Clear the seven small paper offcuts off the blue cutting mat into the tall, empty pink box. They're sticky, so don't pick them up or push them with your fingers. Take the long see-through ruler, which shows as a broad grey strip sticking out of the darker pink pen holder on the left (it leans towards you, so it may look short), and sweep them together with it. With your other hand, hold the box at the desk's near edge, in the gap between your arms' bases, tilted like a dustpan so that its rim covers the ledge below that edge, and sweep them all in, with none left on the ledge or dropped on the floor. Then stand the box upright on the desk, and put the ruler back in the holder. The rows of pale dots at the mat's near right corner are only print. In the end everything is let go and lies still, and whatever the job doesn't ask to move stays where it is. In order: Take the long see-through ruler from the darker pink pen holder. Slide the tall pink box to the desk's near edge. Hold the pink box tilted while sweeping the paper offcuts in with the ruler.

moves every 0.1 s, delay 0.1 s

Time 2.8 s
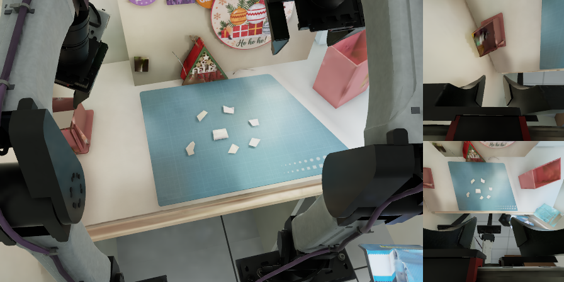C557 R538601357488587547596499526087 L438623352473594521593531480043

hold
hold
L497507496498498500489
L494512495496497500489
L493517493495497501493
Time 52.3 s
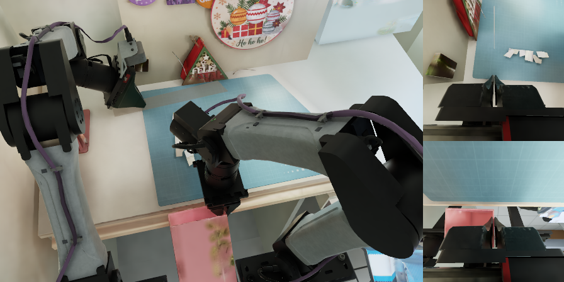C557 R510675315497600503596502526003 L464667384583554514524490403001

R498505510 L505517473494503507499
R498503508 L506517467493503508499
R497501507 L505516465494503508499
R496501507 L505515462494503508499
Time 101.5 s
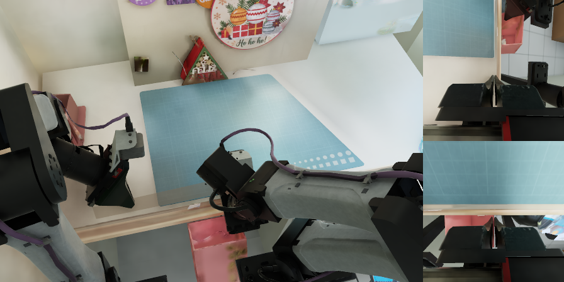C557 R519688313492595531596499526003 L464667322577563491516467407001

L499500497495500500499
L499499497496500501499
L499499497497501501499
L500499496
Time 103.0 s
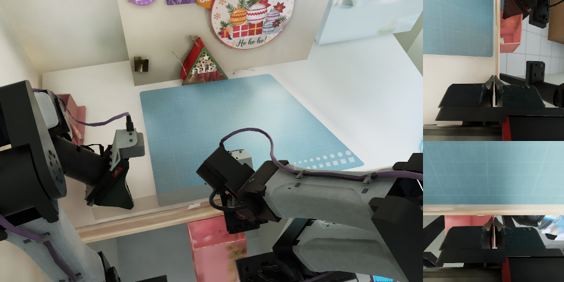C557 R519688314492595532596499526003 L464667321577563488516463408001

L497511500501502504499
L498510498502502504499
L497510497502502504499
L497510496502501504499
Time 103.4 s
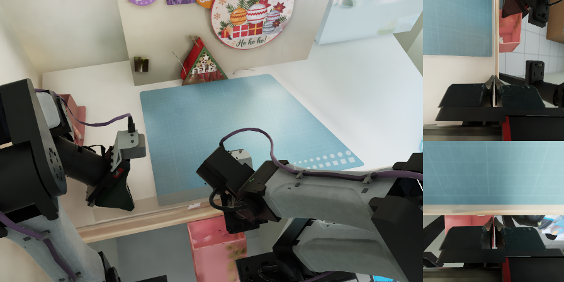C557 R519688314492595532596499526003 L464668321576563486515462409001

L498509494502502504499
L498509494502501503499
L498508494503501503499
L500508492503500502499
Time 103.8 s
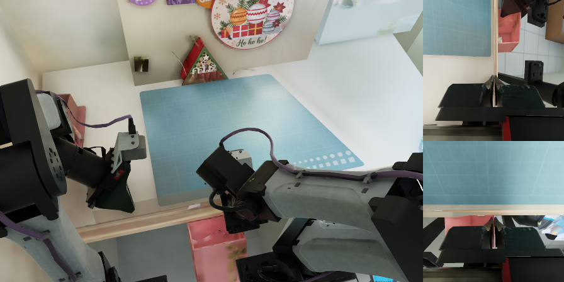C557 R519688314492595532596499526003 L465668320577563485515461409001

L501508491503499500499
L499505498505499500499
L498504503507499501499
L498503505507499501499
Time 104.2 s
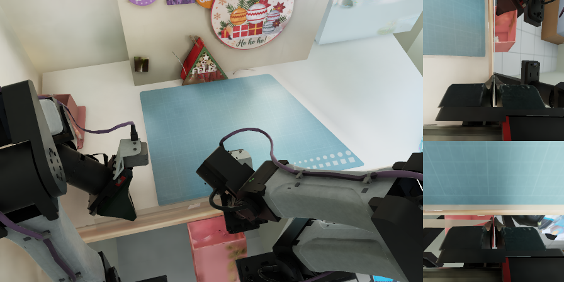C557 R519688314492595532596499526003 L466669316577561483514457411001

L498503504507499501499
L498503505507499501499
L498503504507499501499
L498502505507499501499
L499501505506500501499
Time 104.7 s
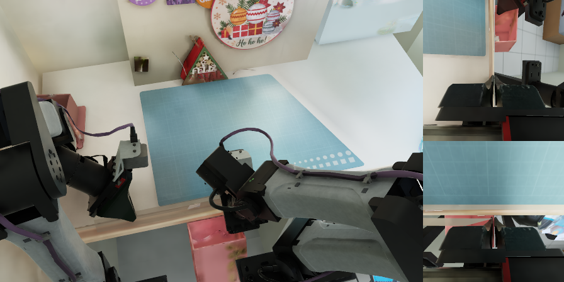C557 R519688314492595532596499526003 L465670316577562484515459410001

L500501504504500500499
L501500502
L501500501
hold
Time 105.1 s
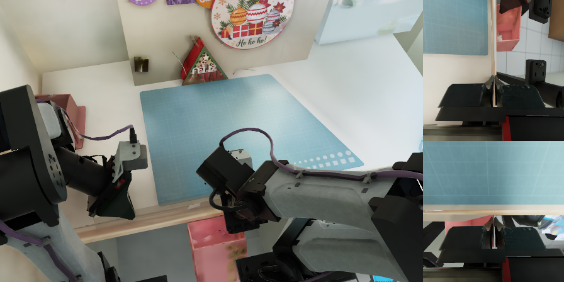C557 R519688314492595532596499526003 L465670317576564487515463408001

hold
R501501498501503500498 L500494501499500501499
R501501497503506501498 L499488501499501504499
R502502495504509501497 L498484504500503506499
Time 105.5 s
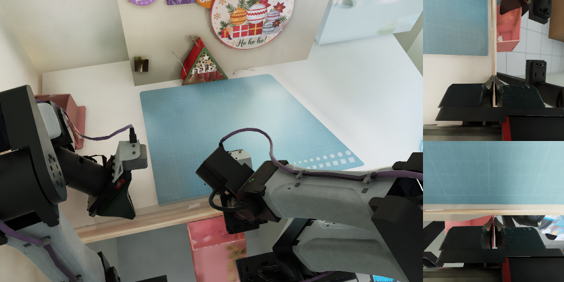C557 R519688313492595531596500527003 L465670317576564487515464408001

R504503496505511500498 L498481506499504507499
R509505495506513499498 L501483510497507507499
R511507495506515498498 L503486512496509508499
R512506497505513498497 L502490505495507506499
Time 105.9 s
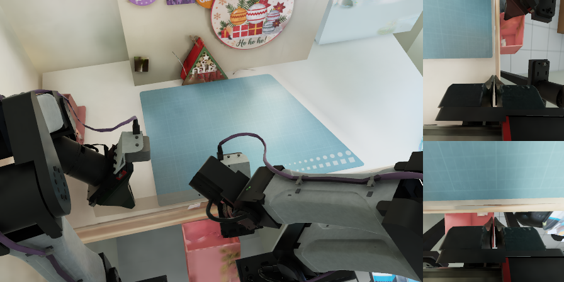C557 R516688312491593535598501522003 L465666322573568489512471405001

R514505499503510497498 L502493503494506506499
R514505501502508497498 L502495501493505506499
R514505502502506497498 L502496502493505506499
R513505502502505497498 L503498502493505506499
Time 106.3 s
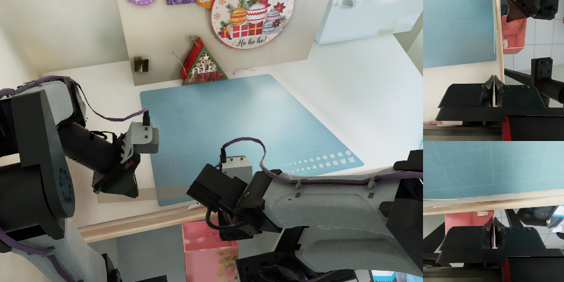C557 R516688311492593537599501517003 L467663326569571486507475404001

R513505501502505497498 L503501499492504505499
R511504501502504498498 L502502498492503505499
R507502501501503499498 L500505497493502504499
R504501501 L499506497493501504499
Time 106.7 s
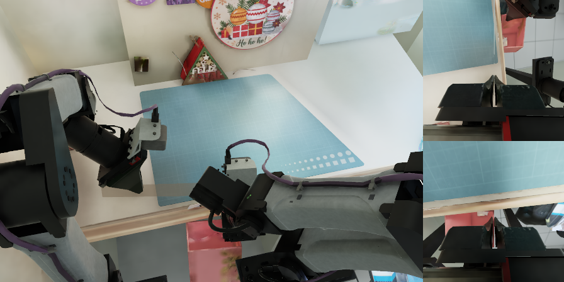C557 R518689311495592539599499513003 L469663328567572483503474403001

L498509497494501504499
L498511497494501504499
L497510498495501504499
L497509498495500504499
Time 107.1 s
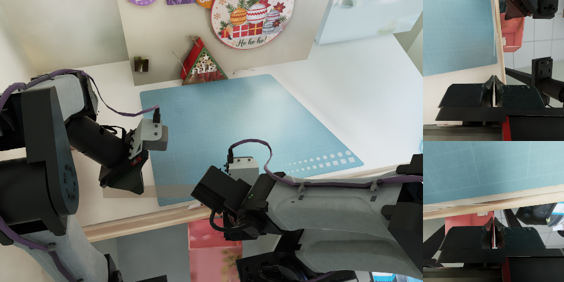C557 R519689311496592539599499512003 L470663327567572482503473404001

L497508498495500504499
L497508498495501504499
L497508498496501504499
L497508498496501504499
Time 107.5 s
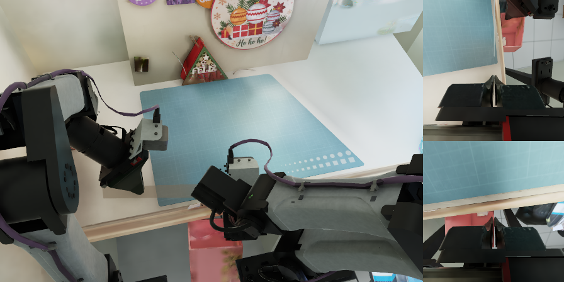C557 R519689311496592539599499512003 L469664327567572482503472404001

L497506499497501504499
L497504500498500503499
L496503501499500503499
L496503502
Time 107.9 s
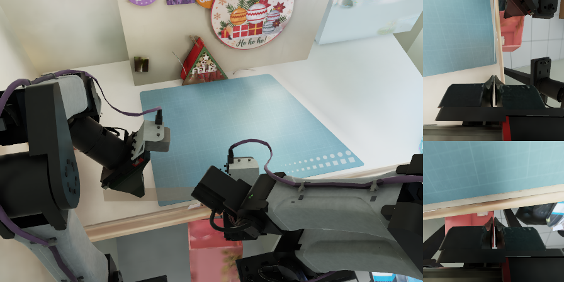C557 R519689311496592539599499512003 L470665326566572479504469405001

L496502502
L497501503
L497501503
L498500503
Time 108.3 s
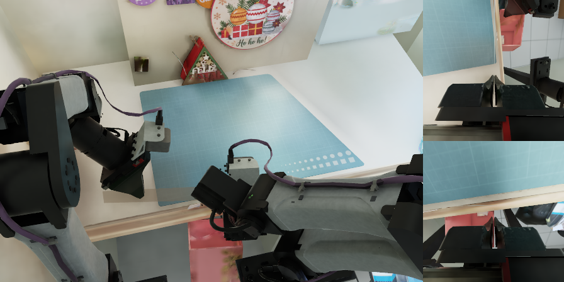C557 R519689311496592539599499512003 L469665326566572478504468405001

L498500503
L499500503
L499500503
L499500503
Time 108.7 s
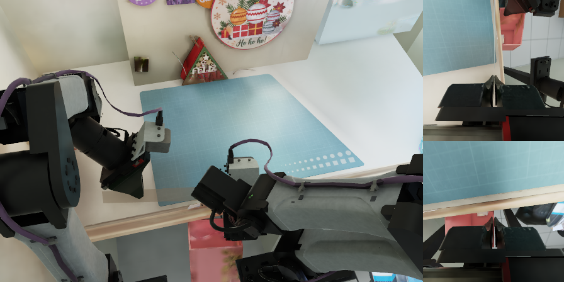C557 R519689311496592539599499512003 L469666326565573478504468405001

L500500503
L500500503
L500500503
L500500502
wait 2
L500501500
L501501499
L501502498
L502503497
L502503495
L502504494
L502505493
